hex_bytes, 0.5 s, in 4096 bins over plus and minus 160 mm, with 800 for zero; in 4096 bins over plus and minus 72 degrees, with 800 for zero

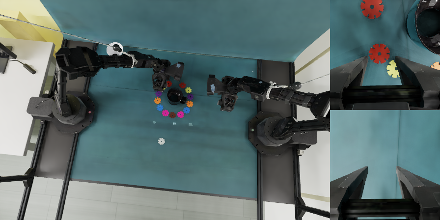R 266 977 315, -21 98 2, 11 0 99, 42. L 23 1030 416, 34 94 -10, -24 -1 -97, 42. Camera 1048, 1 97 26, 100 -1 0

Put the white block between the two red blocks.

8008008008008008005AB7A7BD271E7FC76382A591
